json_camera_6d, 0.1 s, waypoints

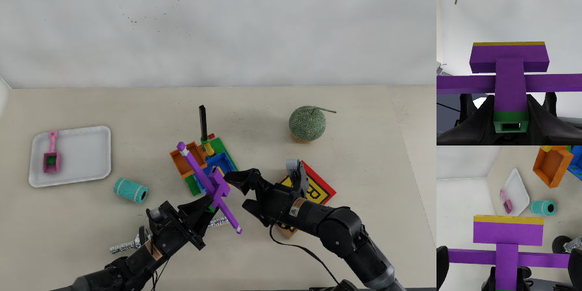R 48 98 721, -74 -20 65, 40 64 65, 101. L -20 129 728, 76 -63 19, -39 -66 -64, 24. Camera 1046, 0 -43 -90
{"right": {"position": [0.048, 0.098, 0.721], "rotation": [0.545, -0.739, 0.395, 0.401, 0.644, 0.651], "gripper": 0.101}, "left": {"position": [-0.020, 0.129, 0.728], "rotation": [-0.523, -0.412, 0.746, -0.391, -0.662, -0.639], "gripper": 0.024}}

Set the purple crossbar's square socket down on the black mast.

{"right": {"position": [0.049, 0.098, 0.721], "rotation": [0.545, -0.737, 0.400, 0.398, 0.648, 0.649], "gripper": 0.102}, "left": {"position": [-0.013, 0.133, 0.723], "rotation": [-0.516, -0.441, 0.734, -0.393, -0.640, -0.660], "gripper": 0.000}}
